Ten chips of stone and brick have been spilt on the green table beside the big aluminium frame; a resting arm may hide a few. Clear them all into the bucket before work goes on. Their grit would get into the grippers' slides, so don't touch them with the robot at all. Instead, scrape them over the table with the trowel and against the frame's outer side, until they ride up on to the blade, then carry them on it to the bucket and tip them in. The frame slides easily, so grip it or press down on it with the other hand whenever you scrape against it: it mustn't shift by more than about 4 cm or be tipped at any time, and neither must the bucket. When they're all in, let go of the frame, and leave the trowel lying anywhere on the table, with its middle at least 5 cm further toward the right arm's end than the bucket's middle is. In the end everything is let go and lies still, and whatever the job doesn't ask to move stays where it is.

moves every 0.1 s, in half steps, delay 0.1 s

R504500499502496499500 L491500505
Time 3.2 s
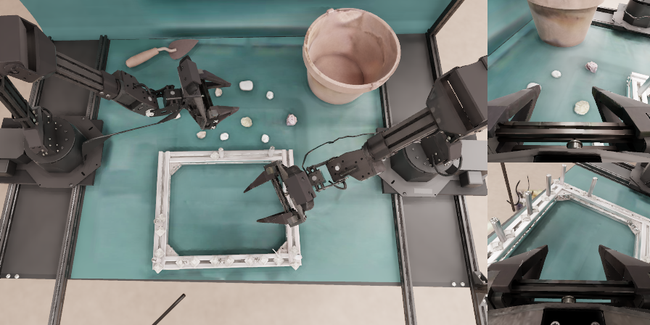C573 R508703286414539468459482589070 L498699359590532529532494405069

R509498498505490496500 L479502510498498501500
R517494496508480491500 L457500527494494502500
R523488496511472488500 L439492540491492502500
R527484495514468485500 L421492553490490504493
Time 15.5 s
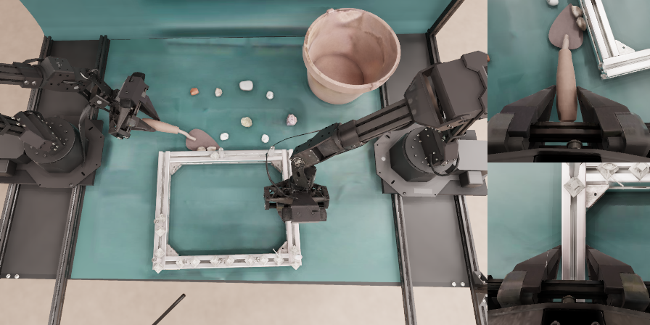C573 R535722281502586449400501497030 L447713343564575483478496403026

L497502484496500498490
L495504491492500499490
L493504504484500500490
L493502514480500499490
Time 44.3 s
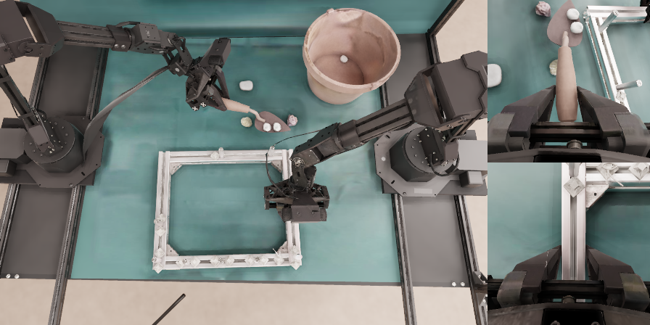C573 R535722281502586449400501497030 L494705354562570465479472406026

L498504504
L497506505
L497506503
L498506504
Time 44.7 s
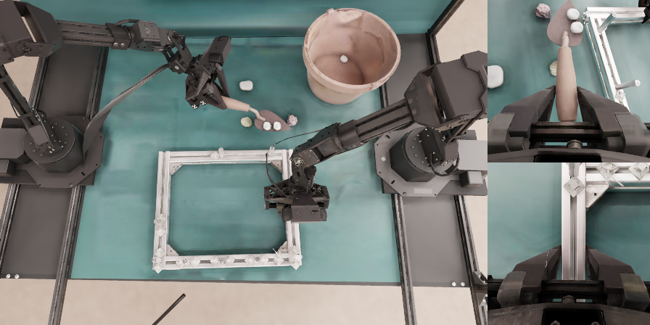C573 R535722281502586449400501497030 L494704354562570464478472407026

L498506501
L498506501
L500506500
L500506500
L498506501
L498504501
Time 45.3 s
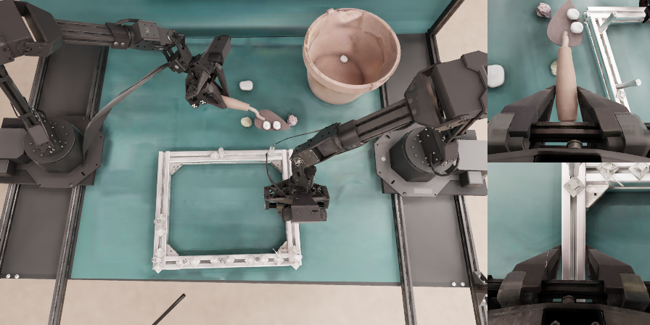C573 R535722281502586449400501497030 L494704355562570464478472407026

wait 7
L501486502502500499490
L503472503502500496490
L507432515502498490490
L513396524505496485490
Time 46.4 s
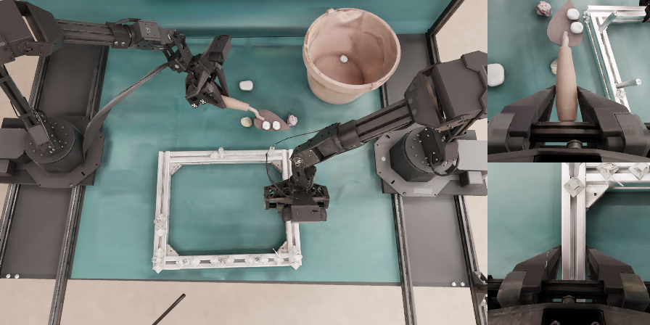C573 R535722281502586449400501497030 L494703355561570464478471407026

L517362538507496483490
L521346545508496485490
L533354556512498490490
L544366563516498491490
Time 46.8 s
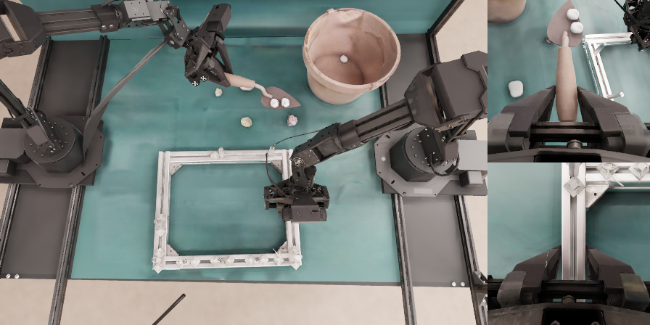C573 R535722281502586449400501497030 L498680363567567467479475406026

L563398572523498493490
L579432579527498498490
L590460586530498501490
L599464586531498499490
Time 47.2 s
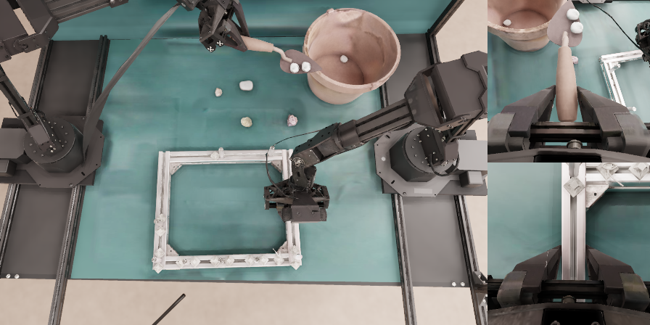C573 R535722281502586449400501497030 L508667375568569477480487403026

L597468578533502498490
L593474567536506498490
L576480551540512497490
L564484537546518495490
